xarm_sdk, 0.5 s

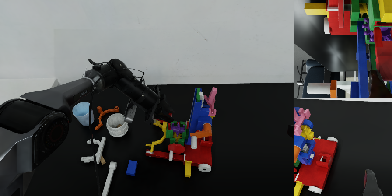R 223 -287 302, 76 3 -65, 4 -100 0, 39. L 374 -26 171, -15 -71 -69, 98 -20 0, 26. Camera 20 25 635, 68 3 -73, -1 -100 -4
right.set_servo_cartesian([223.3, -286.6, 302.4, -179.7, -49.5, 2.1])
right.set_gripper_position(329)
left.set_servo_cartesian([373.9, -26.5, 170.7, -179.9, 46.4, 78.6])
left.set_gripper_position(216)

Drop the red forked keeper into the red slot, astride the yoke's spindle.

right.set_servo_cartesian([223.4, -286.6, 302.3, -179.6, -49.4, 2.0])
right.set_gripper_position(334)
left.set_servo_cartesian([377.0, -26.6, 168.0, -180.7, 46.3, 78.6])
left.set_gripper_position(2)
